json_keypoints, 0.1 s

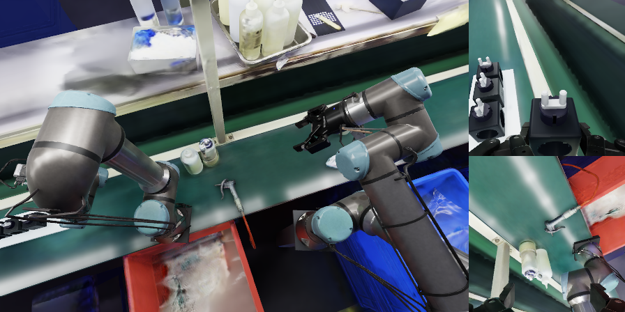R 234 -162 392, -3 66 -75, -97 17 19, 88. L 130 804 146, -3 72 -69, 100 5 1, 58. Camera -100 2 1018, 39 3 -92, 3 -100 -2
{"right": {"points": [237.5, -241.2, 482.6, 285.6, -171.4, 382.0, 181.6, -153.0, 402.7]}, "left": {"points": [133.4, 717.6, 228.6, 168.8, 806.1, 146.0, 90.6, 802.5, 145.5]}}

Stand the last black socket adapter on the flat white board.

{"right": {"points": [237.5, -241.3, 482.7, 285.7, -171.5, 382.3, 181.6, -153.2, 402.8]}, "left": {"points": [124.5, 712.9, 223.6, 135.6, 801.9, 141.7, 98.2, 798.7, 141.8]}}
